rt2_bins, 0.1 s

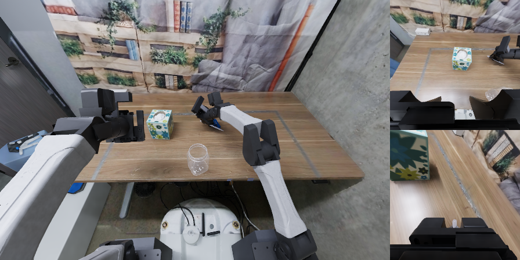R 616 -44 36, 55 50 -67, 82 -46 33, 7. L 344 249 230, 75 -1 -66, -1 -100 0, 74. Camera -16 33 627, 69 -2 -72, -5 -100 -1

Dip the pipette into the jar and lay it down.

0 127 129 124 128 129 128 248 128 128 128 128 128 128 0
